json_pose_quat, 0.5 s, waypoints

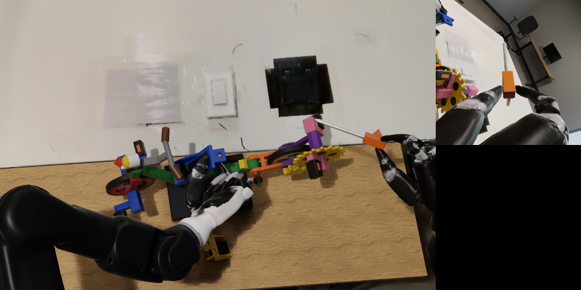R 408 -271 326, 73 67 -16, 49 -35 80, 13, tips 14 92 167, 13 125 187, 6 91 124, -8 97 116, -31 110 118. L 462 -7 197, 100 6 -3, 4 -85 -53, 7, tips -11 103 161, -12 139 167, -3 110 116, 11 112 111, 35 114 109. Camera 139 15 1118, 35 -4 -94, -12 -99 0
{"right": {"position": [0.408, -0.271, 0.326], "rotation": [0.065, 0.506, 0.567, 0.646], "gripper": 0.013, "thumb": [0.014, 0.092, 0.167], "index": [0.013, 0.125, 0.187], "middle": [0.006, 0.091, 0.124], "ring": [-0.008, 0.097, 0.116], "little": [-0.031, 0.110, 0.118]}, "left": {"position": [0.462, -0.007, 0.197], "rotation": [0.211, -0.695, 0.175, -0.665], "gripper": 0.007, "thumb": [-0.011, 0.103, 0.161], "index": [-0.012, 0.139, 0.167], "middle": [-0.003, 0.110, 0.116], "ring": [0.011, 0.112, 0.111], "little": [0.035, 0.114, 0.109]}}

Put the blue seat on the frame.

{"right": {"gripper": 0.000, "index": [0.013, 0.124, 0.187]}, "left": {"position": [0.462, -0.008, 0.199], "rotation": [0.208, -0.695, 0.172, -0.667], "gripper": 0.031, "thumb": [-0.012, 0.098, 0.162], "index": [-0.012, 0.145, 0.169]}}
